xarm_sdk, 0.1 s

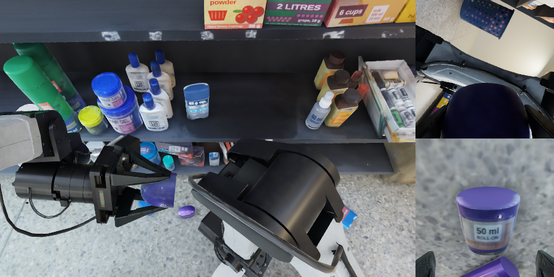R 154 -89 -177, 10 -12 -99, 58 81 -4, 79. L 194 75 185, -4 -99 -12, 43 -12 90, 57. Camera 54 4 554, 53 0 -85, 0 -100 0
right.set_servo_cartesian([153.9, -88.7, -177.4, -177.9, 8.5, 144.7])
right.set_gripper_position(686)
left.set_servo_cartesian([194.4, 74.8, 185.4, 97.6, 25.3, 1.2])
left.set_gripper_position(495)

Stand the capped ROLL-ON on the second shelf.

right.set_servo_cartesian([155.5, -88.0, -190.1, -178.3, 8.1, 144.4])
right.set_gripper_position(688)
left.set_gripper_position(137)
